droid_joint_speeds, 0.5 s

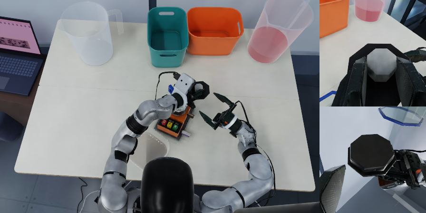R joints -56 -67 77 27 -80 53 -54, 354 -148 206, 53 80 26, -79 58 -19, 80. L joints -83 13 -21 15 -71 58 23, 392 -105 248, 62 -70 -34, -69 -70 18, 27. Camera -16 21 990, 41 1 -91, 5 -100 1

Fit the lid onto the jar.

[0.09, 0.02, -0.03, 0.34, 0.12, -0.15, -0.61, 0.01, -0.12, 0.38, -0.14, -0.03, 0.03, 0.26, -0.41, 0.87]
